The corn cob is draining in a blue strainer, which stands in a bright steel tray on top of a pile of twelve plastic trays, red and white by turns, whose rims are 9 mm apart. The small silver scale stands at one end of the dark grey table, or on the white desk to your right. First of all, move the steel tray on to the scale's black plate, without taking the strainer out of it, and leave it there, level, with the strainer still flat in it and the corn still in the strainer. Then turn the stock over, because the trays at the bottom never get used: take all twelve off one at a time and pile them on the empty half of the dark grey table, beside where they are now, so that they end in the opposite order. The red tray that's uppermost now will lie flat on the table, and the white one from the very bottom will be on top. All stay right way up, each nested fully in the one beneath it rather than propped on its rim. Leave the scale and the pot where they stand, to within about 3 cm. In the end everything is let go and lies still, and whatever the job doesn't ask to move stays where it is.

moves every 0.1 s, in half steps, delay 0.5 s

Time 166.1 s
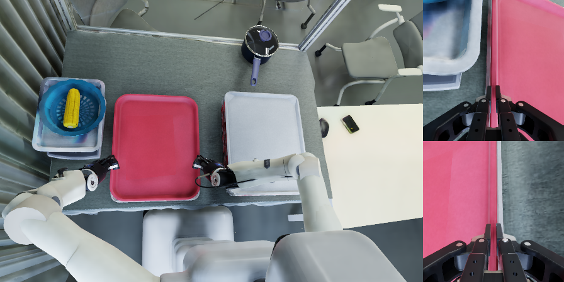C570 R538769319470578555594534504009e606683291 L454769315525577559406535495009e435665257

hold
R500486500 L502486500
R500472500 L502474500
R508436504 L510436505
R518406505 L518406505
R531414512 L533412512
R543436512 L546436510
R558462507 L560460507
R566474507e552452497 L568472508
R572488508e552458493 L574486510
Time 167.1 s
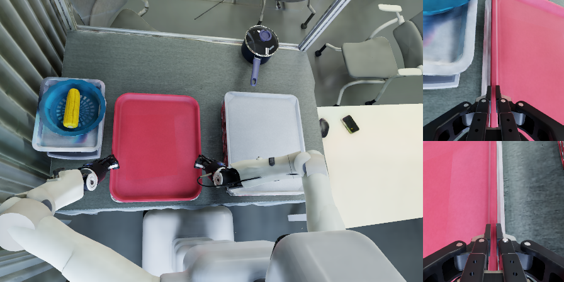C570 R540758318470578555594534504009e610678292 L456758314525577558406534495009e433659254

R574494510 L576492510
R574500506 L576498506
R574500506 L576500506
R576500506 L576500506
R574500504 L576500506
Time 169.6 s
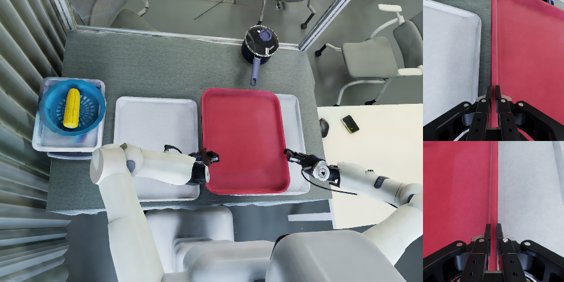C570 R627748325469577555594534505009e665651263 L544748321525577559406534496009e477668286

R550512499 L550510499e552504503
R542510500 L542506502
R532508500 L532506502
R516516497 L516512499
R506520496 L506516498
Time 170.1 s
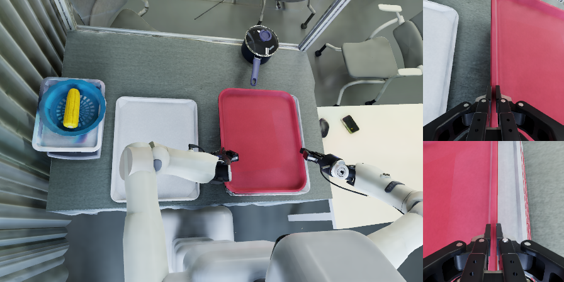C570 R644748327469577556594534505009e668651259 L561749322526577559406535495009e491671289

R502520496 L502518498
R502518498 L502516500
R502518498 L502516500
R502518498 L500516500
R500516496 L500516498
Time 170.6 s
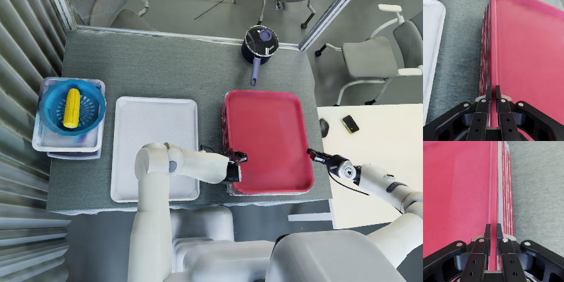C570 R651751327469577556594534504009e668653259 L567751323526577559406535496009e498673289

R500510496 L500510498
R500506498 L500506498
L500504498
L502504498
hold
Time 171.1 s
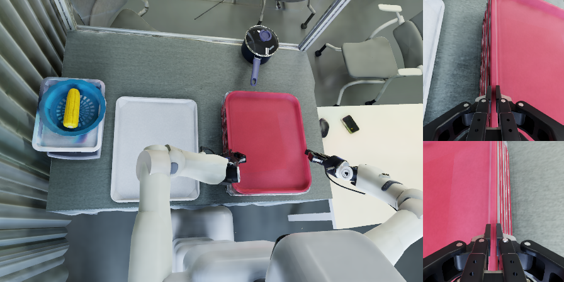C570 R651754327469577556594534504009e667656261 L567754323526576559406535496009e499675288

hold
hold
hold
R500500498500500500522 L500500498500500500522
R500502498500500500522 L500500498500500500522
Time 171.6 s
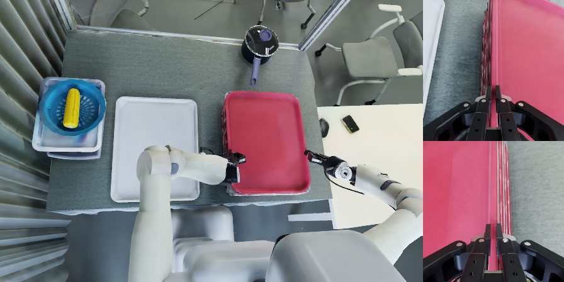C570 R651755327470577556594534504009e667656261 L567755323526576559406535496009e499676288

R502482500500500500516 L500482500500500500517
R504464500 L498464502
R504470502 L496468508
R502486502 L496484508
R476488499 L468486502
R450482495 L440478501
R432482496 L424482506
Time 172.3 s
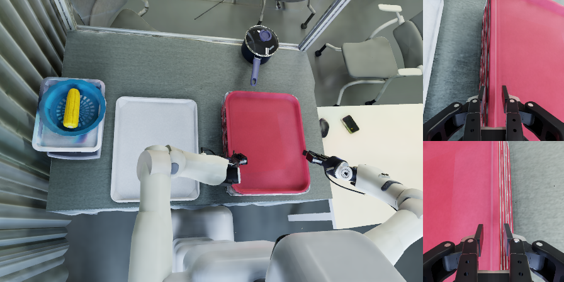C570 R650751327469577555594534504029e667654260 L568752322526577558406535496029e498674288

R430490496 L424490504
R430494498 L424496502
R430496498 L424496500
R428496496 L422496500
R428498496 L424498500
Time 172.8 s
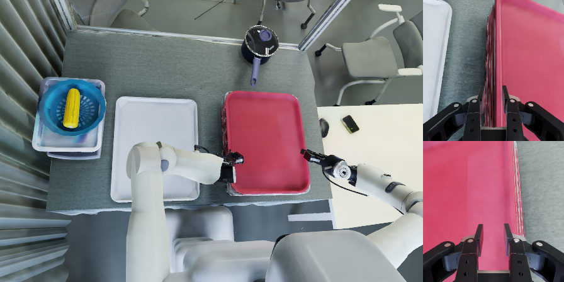C570 R642748326470578555594534504029e668651260 L559748321526577558406535496029e490670289

R428500494 L424498500
R428500494 L422498500
R428500494 L422498500
R428500494 L424496500
R428502492 L424496500
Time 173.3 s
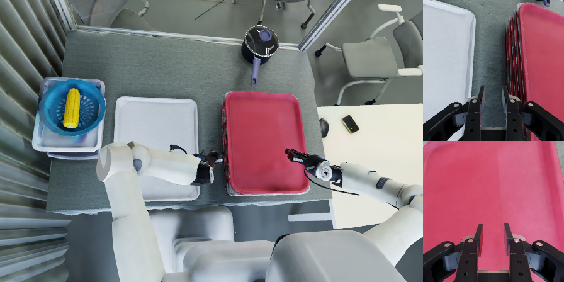C570 R623748325470577556594534504029e664651265 L541748320526577559406535496029e474666286

R430502492 L424496500
R428502492 L422498500
R426502492 L422498500
R428502492 L424498498
R428500492 L424496498
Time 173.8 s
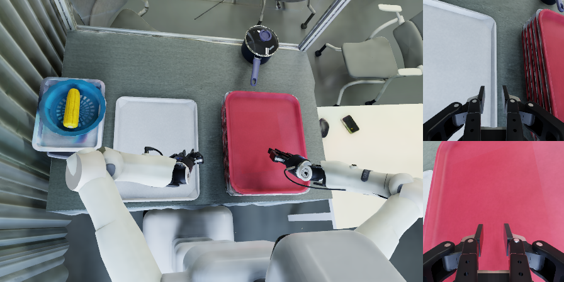C570 R605747324470577556594534503029e657653273 L522748319527577559406535496029e460661280

R428500492 L422496498
R428502492 L422496500
R428502494 L422496500
R428500494 L422496500
R428500494 L424498500
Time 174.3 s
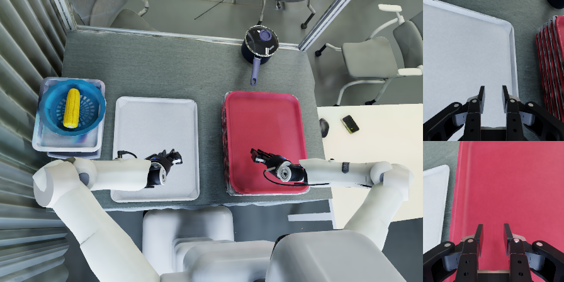C570 R587747323470577556594534503029e647656282 L504748318527577558406535496029e448657272

R428502494 L422498500
R428502494 L422496498
R430500494 L422496498
R430506494 L424502498
R430512494 L422508498
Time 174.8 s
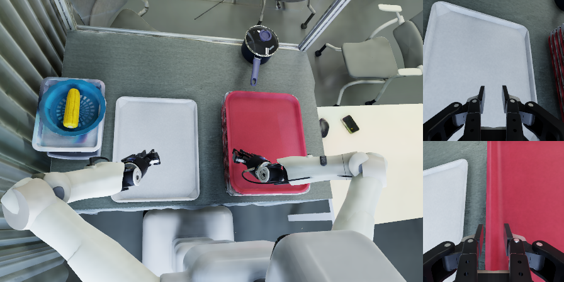C570 R566747321470577556594534504029e633662290 L484748316527577558406535497029e438653261

R430514494 L424512498
R440528495 L434528497
R448544495 L442544495
R462560494 L458560492
R476562495 L472562493
